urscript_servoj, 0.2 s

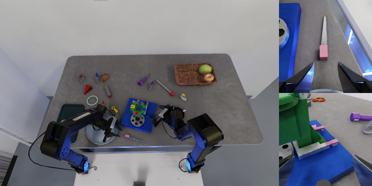R joints 21 97 17 61 -21 -9, 322 -109 67, 67 67 -33, 71 -71 1, 84. L joints -19 88 42 -38 45 85, 185 107 54, -21 -69 -69, -96 28 1, 34. Camera -121 -34 986, 53 2 -85, -1 -100 -3
servoj([0.3647, 1.6851, 0.2974, 1.0640, -0.3740, -0.1652]) # right
rq_move(2) # right
servoj([-0.3288, 1.5418, 0.7303, -0.6629, 0.7813, 1.4822]) # left
rq_move(152) # left

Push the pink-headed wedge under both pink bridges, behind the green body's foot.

rq_move(0) # right
servoj([-0.3762, 1.5764, 0.6984, -0.5563, 0.7777, 1.4176]) # left
rq_move(153) # left
